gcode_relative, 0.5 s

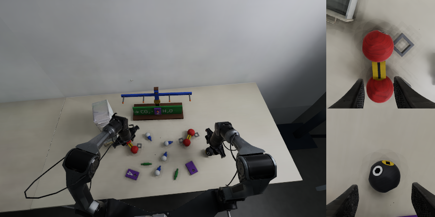R 241 -297 76, -1 2 -100, -97 -26 1, 63. L 325 159 76, 1 0 -100, 61 -79 0, 35. Camera -87 -25 983, 56 -3 -83, -9 -100 -3

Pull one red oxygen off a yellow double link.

T1 G91 G1 X0.0 Y0.0 Z0.0 A0.0 B0.0 C0.0 S63.1
T2 G91 G1 X-1.7 Y0.5 Z-22.3 A0.2 B0.7 C0.1 S33.8
